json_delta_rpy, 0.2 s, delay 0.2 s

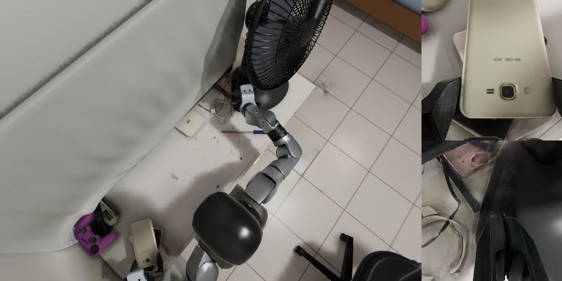R 274 -422 65, 64 -47 -61, -60 -80 -1, 0. L 132 275 67, 63 -43 -64, -53 -85 5, 78. Camera 86 -10 884, 18 -21 -96, -76 -65 0

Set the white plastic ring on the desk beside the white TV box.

{"left": {"position": {"x": -4.7, "y": 2.7, "z": -2.9}, "rotation": {"roll": -0.1, "pitch": -0.1, "yaw": 0.3}, "grip": 0.82}}
